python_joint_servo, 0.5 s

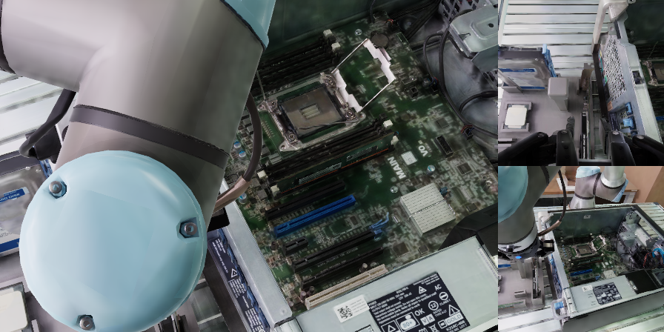R joints 49 -63 79 -84 -104 -34, 470 -320 184, -44 7 -90, 8 100 4, 30. Camera 746 -337 765, -45 19 -88, 38 92 0
arm.servo_j([0.853, -1.093, 1.376, -1.469, -1.818, -0.593])
arm.gripper.move(0.030)

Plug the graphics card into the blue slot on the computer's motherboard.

arm.servo_j([0.855, -1.027, 1.483, -1.639, -1.817, -0.591])
